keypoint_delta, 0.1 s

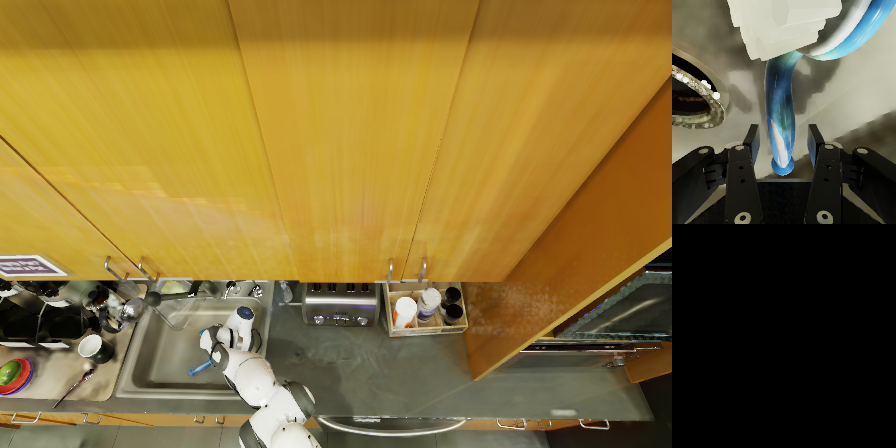R -558 1523 383, -52 80 -29, 49 0 -87, 45. Camera 1553, -3 82 58, 100 3 0

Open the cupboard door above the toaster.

R516456501501500497497501505
